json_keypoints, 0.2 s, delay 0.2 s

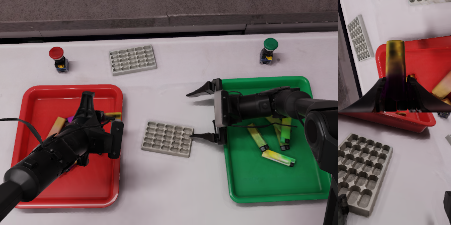R 386 -82 33, 12 88 -47, 97 -1 24, 100. L 350 139 120, 65 -21 -73, -71 19 -68, 22. Camera -2 0 871, 43 -2 -90, -6 -100 0
{"right": {"points": [372.0, -187.4, 89.2, 328.4, -81.9, 19.0, 444.5, -82.6, 47.7]}, "left": {"points": [272.3, 163.7, 207.8, 335.2, 142.9, 105.6, 364.7, 134.8, 133.9]}}

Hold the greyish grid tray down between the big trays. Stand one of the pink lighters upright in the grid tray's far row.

{"right": {"points": [370.8, -187.2, 85.6, 326.3, -83.1, 13.6, 442.7, -82.9, 41.5]}, "left": {"points": [272.6, 129.0, 217.3, 340.7, 112.0, 118.7, 358.5, 96.1, 138.7]}}
